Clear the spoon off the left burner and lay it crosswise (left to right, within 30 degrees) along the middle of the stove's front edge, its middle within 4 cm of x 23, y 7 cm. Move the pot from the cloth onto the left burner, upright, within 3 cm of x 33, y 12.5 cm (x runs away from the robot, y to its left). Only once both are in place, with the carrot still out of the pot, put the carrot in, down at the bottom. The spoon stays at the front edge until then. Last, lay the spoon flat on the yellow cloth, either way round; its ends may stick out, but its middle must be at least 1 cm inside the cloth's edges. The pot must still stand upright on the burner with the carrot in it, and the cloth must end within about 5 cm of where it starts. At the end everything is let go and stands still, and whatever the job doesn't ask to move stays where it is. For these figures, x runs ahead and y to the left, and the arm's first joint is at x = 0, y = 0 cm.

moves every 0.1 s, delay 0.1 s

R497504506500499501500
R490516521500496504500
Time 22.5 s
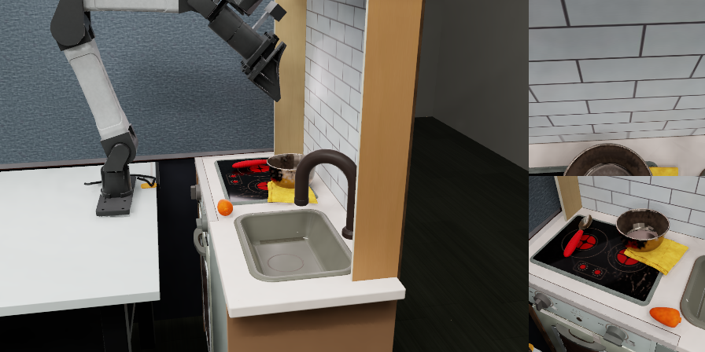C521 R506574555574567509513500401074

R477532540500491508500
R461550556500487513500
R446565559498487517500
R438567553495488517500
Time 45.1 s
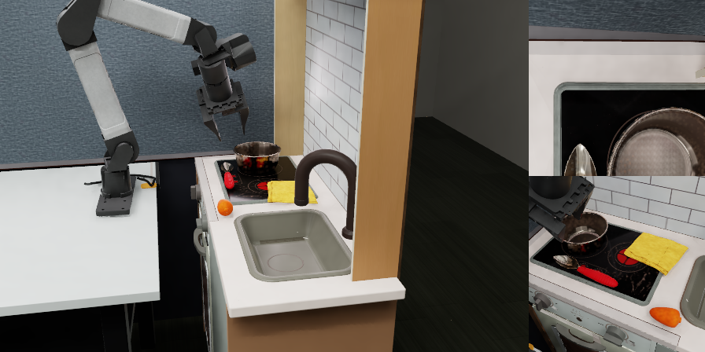C521 R480603578513584552596476514055

hold
R503501495498501500500
R509502481495503500500
R517504459491507501500
R521508436485510502500
R519512416480511506500
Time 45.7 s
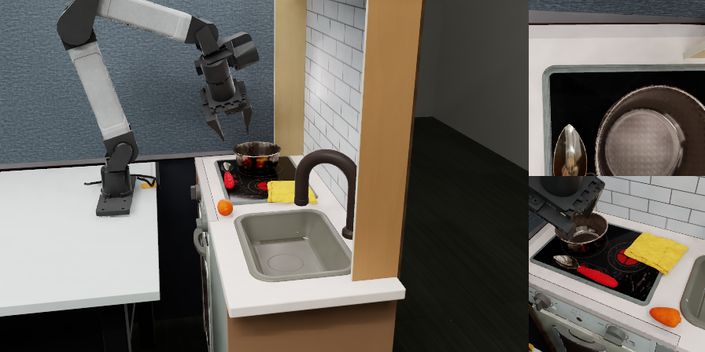C521 R484602571517585549596475509055

R509514404477510510500
R497513397477508513500
R484512398479506516500
R473511406482503518500
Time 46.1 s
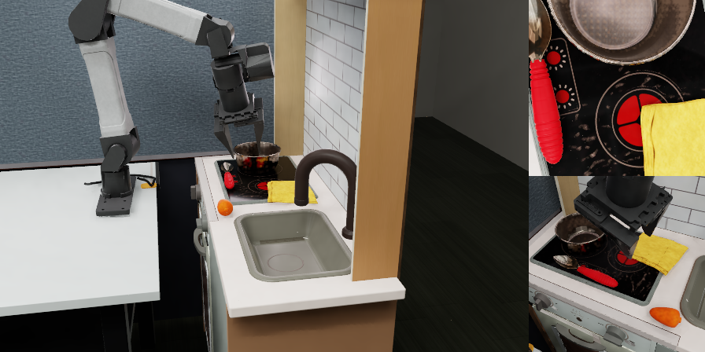C521 R490604541519594530598482496055

R468509421486501519500
R468508440490499517500
R474506461494497514500
R483506481496496510500
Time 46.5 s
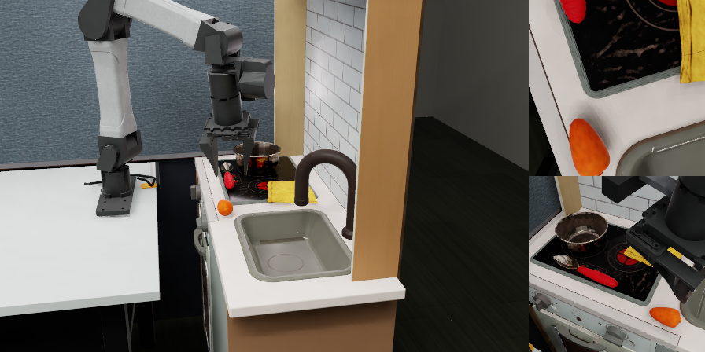C521 R483605518508598518599493489055

R491505493498496507500
R495505498499497505500
R497505499499498504500
R498505498499498503500
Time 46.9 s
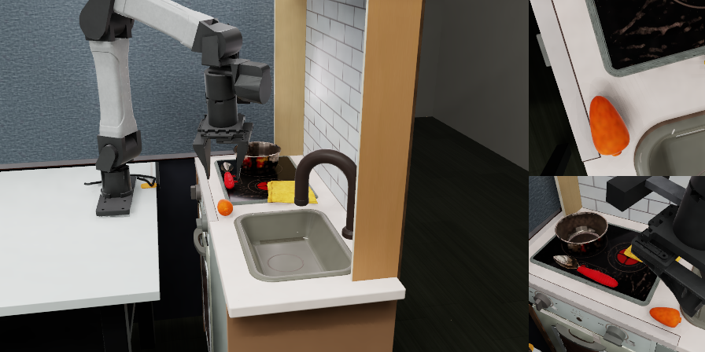C521 R480605514503599516600499492055

R499506498499499503500
R499505498499499503500
R499504499
hold
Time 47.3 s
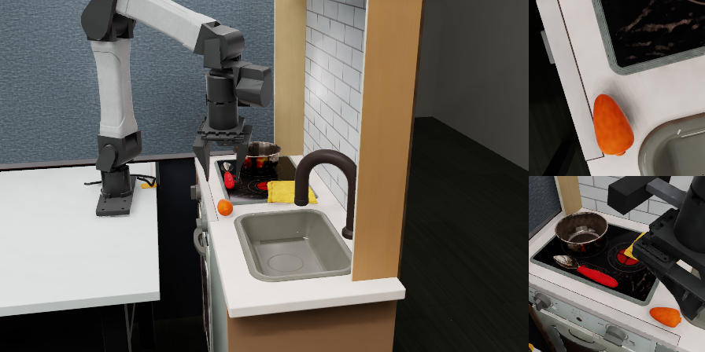C521 R479606513500599516600501493055

hold
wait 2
R501510507500496500500
R501520513500492500500
R500533519500488500500
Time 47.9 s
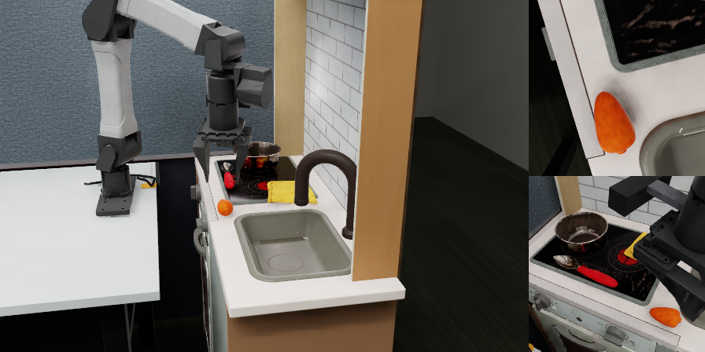C521 R479607513499599515600502494055

R499540522501486500500
R502535518500487498500
R506531512499491496500
R508529508499494496500
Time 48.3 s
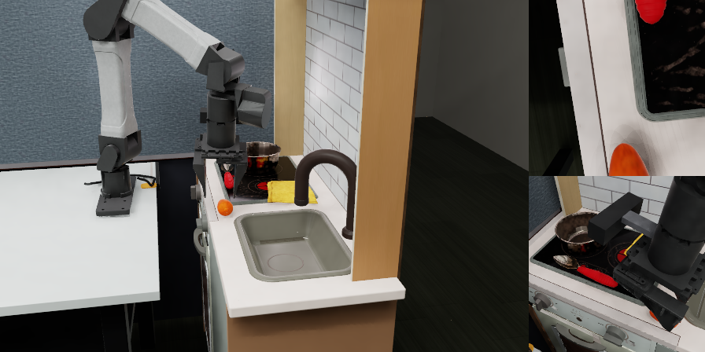C521 R477618520494599516600505507055

R506527506499497497500
R505526505
R503517504500500498460
R503510502500500498460
